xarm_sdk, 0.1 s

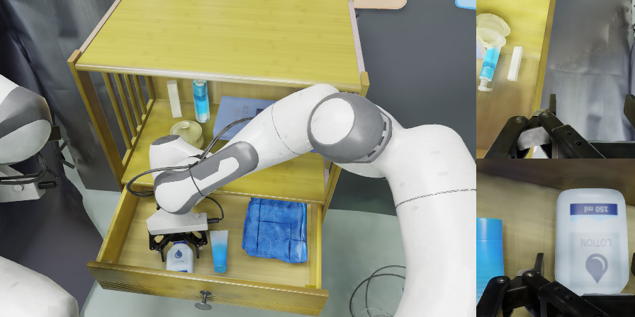R 295 171 43, -42 -10 -90, -23 97 0, 87. L 338 424 440, 75 6 -66, -17 98 -9, 70. Camera -127 -38 960, 65 8 -75, 13 -99 0
right.set_servo_cartesian([294.8, 170.6, 42.6, 179.8, -25.8, -166.4])
right.set_gripper_position(846)
left.set_servo_cartesian([337.6, 424.4, 440.1, -172.1, 48.0, -164.5])
left.set_gripper_position(680)

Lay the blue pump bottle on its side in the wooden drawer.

right.set_servo_cartesian([294.0, 162.1, 54.4, 180.3, -25.3, -166.9])
right.set_gripper_position(839)
left.set_servo_cartesian([337.7, 424.4, 440.1, -172.1, 48.0, -164.5])
left.set_gripper_position(676)
